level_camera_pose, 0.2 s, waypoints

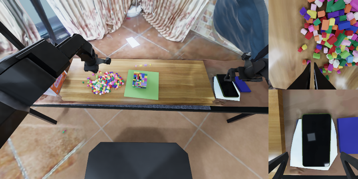R 558 545 377, -1 97 26, 100 1 -2, 100. L -231 563 445, -3 100 7, 9 8 -99, 6. Base. Camera 612, 0 87 50, 100 0 0
R639636344499597526600501498100 L442641361497600507509508401006 B500500500

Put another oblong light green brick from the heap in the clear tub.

L442641361498600507509508401007
